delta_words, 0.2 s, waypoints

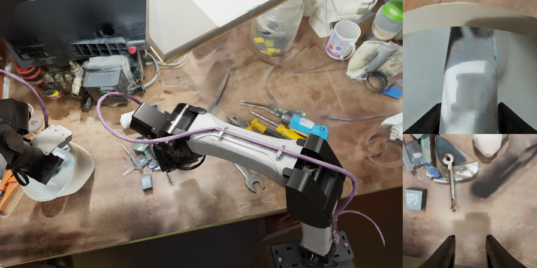R -61 725 289, -9 98 16, 92 2 39, 26. L -383 719 268, -6 98 19, 86 15 -48, 45. Camera 857, 0 90 45, 100 0 0

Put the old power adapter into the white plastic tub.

R left 14 down 9 near 5 tipnear 1 tipright 1 close 1 L right 5 down 11 near 17 tipnear 4 close 41
